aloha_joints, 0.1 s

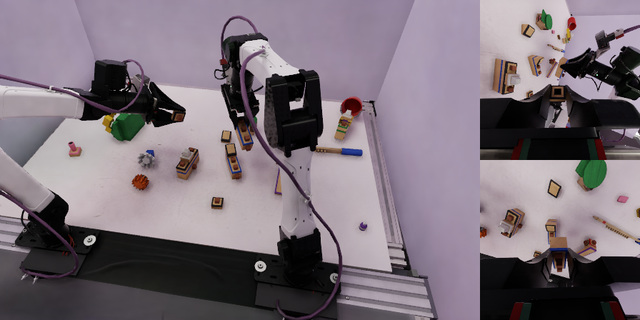R joints 29 114 109 -69 0 1, 364 -111 158, 26 14 -96, 45 -89 -1, 31. L joints -23 80 47 7 29 -73, 325 57 201, 57 -73 -38, 16 -35 92, 31. Camera -346 -219 727, 70 11 -71, 15 -99 0
[-0.394, 1.388, 0.825, 0.119, 0.507, -1.277, 0.33, 0.498, 1.988, 1.910, -1.201, 0.004, 0.026, 0.33]

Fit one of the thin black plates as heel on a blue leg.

[-0.394, 1.390, 0.829, 0.132, 0.487, -1.276, 0.21, 0.553, 1.864, 1.779, -0.980, -0.009, -0.138, 0.21]
